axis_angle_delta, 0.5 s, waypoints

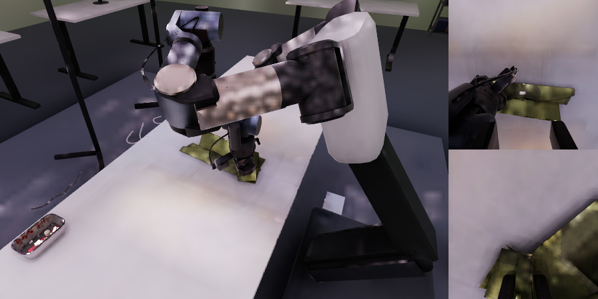R 215 45 28, -2 -17 -99, 68 -72 11, 12. L 321 152 320, 0 0 -100, 100 1 0, 45. Camera -84 792 755, 36 -70 -61, -89 -46 0

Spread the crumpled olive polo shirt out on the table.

right position: 0.1 -0.1 0.0; rotation: -0.76 -0.11 -0.64 0.1; gripper: 0.0
left position: 0.0 0.0 0.0; rotation: -0.16 -0.46 0.87 0.2
